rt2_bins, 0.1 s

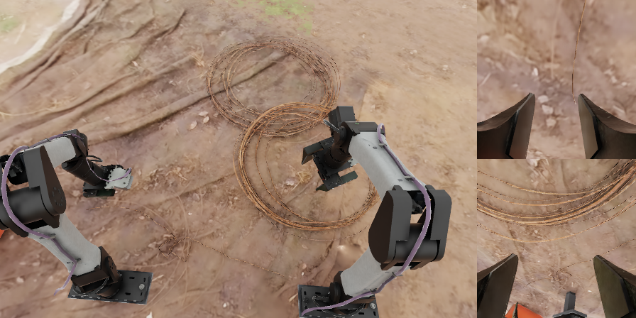R 337 -242 437, 21 2 -98, -87 -46 -19, 87. L 281 411 334, 6 -30 -95, -100 2 -8, 49. Camera -102 -26 1157, 55 2 -84, 7 -100 3

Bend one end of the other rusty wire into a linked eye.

0 128 128 128 128 128 128 0 127 128 126 127 128 127 108
